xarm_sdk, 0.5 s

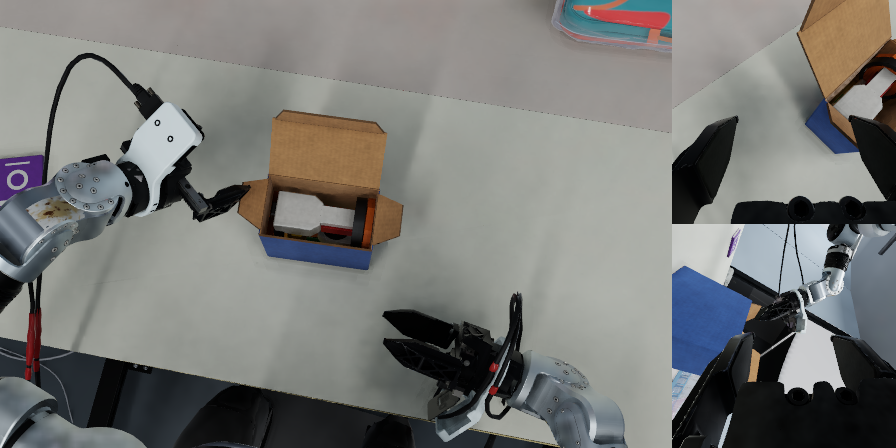R 210 -60 131, 7 99 10, -53 -5 85, 58. L 328 168 147, 62 -45 -64, -57 -82 3, 81. Camera 115 -26 899, 24 7 -97, 28 -96 0
right.set_servo_cartesian([210.3, -60.0, 131.2, 83.2, 31.5, 172.5])
right.set_gripper_position(604)
left.set_servo_cartesian([328.2, 167.9, 147.3, 177.1, -49.8, -32.4])
left.set_gripper_position(839)

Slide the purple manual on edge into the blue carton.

right.set_servo_cartesian([210.3, -60.0, 131.2, 83.1, 31.5, 172.4])
right.set_gripper_position(602)
left.set_servo_cartesian([320.1, 226.4, 131.2, 173.3, -51.7, -15.5])
left.set_gripper_position(844)
